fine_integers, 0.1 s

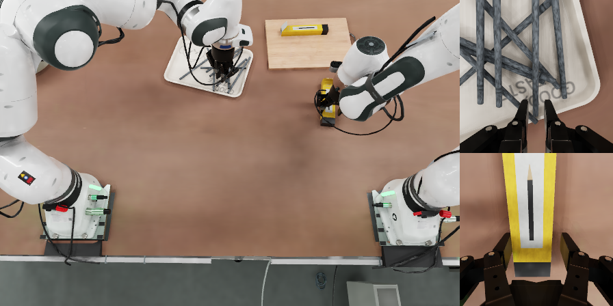R 317 -318 27, -1 0 -100, -11 -99 0, 59. L 435 74 59, -10 8 -99, -62 -78 0, 20. Camera -222 21 1028, 35 2 -94, 2 -100 -1
31738,-31823,2672,-31336,1712,113,5851,43538,7403,5905,-29217,10249,1837,1973

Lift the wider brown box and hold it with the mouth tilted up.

32451,-31534,1641,-31327,1749,44,5892,43542,7401,5905,-29222,10247,1830,1965
